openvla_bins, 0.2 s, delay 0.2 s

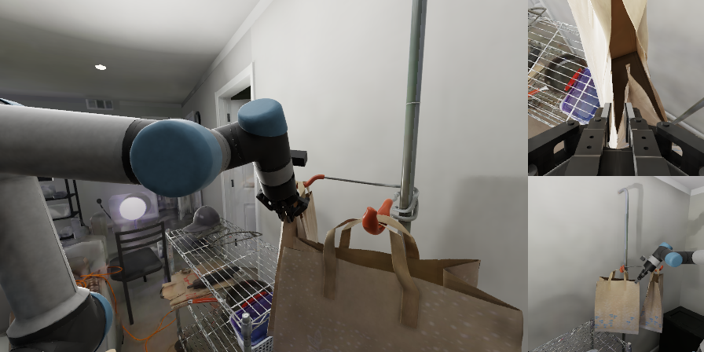R 58 102 531, 22 70 68, 90 14 -42, 12. Camera 554, -3 -99 -16

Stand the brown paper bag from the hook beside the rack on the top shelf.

123 112 123 128 128 128 1
